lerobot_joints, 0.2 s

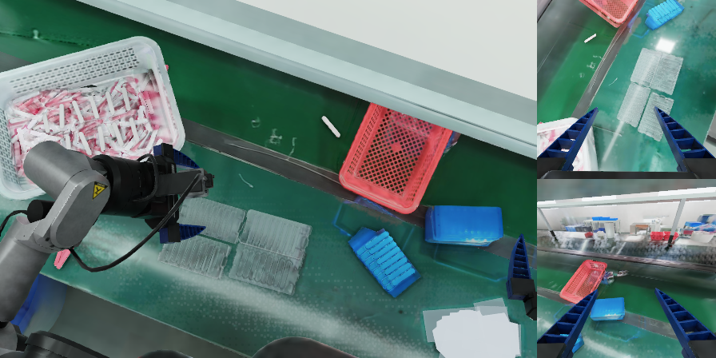R joints 11 -16 -25 -122 113 -48 47, 432 -310 235, 92 27 -28, 28 -96 -1, 102. L joints 3 43 8 -116 -114 -79 -36, 333 258 115, 32 -45 -83, -88 -46 -9, 102. Camera 109 32 1129, 28 11 -95, 36 -93 0
{"right_j1.pos": 10.9, "right_j2.pos": -16.0, "right_j3.pos": -24.6, "right_j4.pos": -122.1, "right_j5.pos": 113.2, "right_j6.pos": -47.7, "right_j7.pos": 47.3, "right_grip.pos": 100, "left_j1.pos": 3.2, "left_j2.pos": 42.6, "left_j3.pos": 8.2, "left_j4.pos": -116.1, "left_j5.pos": -114.3, "left_j6.pos": -78.6, "left_j7.pos": -35.8, "left_grip.pos": 100}

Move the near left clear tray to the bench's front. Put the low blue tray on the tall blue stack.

{"right_j1.pos": 10.9, "right_j2.pos": -16.0, "right_j3.pos": -24.6, "right_j4.pos": -122.1, "right_j5.pos": 113.2, "right_j6.pos": -47.7, "right_j7.pos": 47.3, "right_grip.pos": 100, "left_j1.pos": 0.3, "left_j2.pos": 46.0, "left_j3.pos": -3.8, "left_j4.pos": -115.7, "left_j5.pos": -118.4, "left_j6.pos": -79.4, "left_j7.pos": -33.8, "left_grip.pos": 100}
